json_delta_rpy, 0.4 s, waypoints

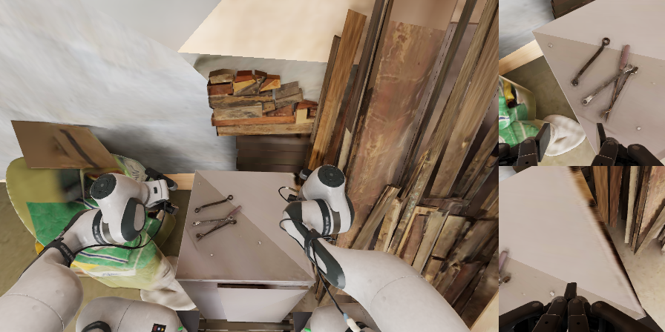R 387 -209 294, 25 0 -97, -40 -91 -11, 1. L 389 302 298, 37 -17 -91, -49 -87 -3, 56. Camera -61 11 1107, 63 -2 -78, 1 -100 3

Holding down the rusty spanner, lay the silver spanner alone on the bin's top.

{"right": {"position": {"x": 47.6, "y": 148.5, "z": -95.3}, "rotation": {"roll": 6.0, "pitch": 15.2, "yaw": -20.2}, "grip": 0.00}, "left": {"position": {"x": 45.7, "y": -47.4, "z": -92.9}, "rotation": {"roll": 2.5, "pitch": 4.3, "yaw": -28.6}, "grip": 0.61}}
